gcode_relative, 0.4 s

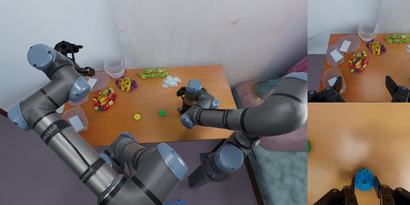R 350 -182 27, 0 0 -100, 34 -94 0, 40. L 372 361 442, 49 1 -87, 0 -100 -1, 87. Camera -177 48 1079, 51 -2 -86, -6 -100 -2

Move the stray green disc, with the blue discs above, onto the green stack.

T1 G91 G1 X0.0 Y0.0 Z2.9 A0.0 B0.0 C0.0 S29.7
T2 G91 G1 X0.0 Y0.0 Z0.0 A0.0 B0.0 C0.0 S87.4
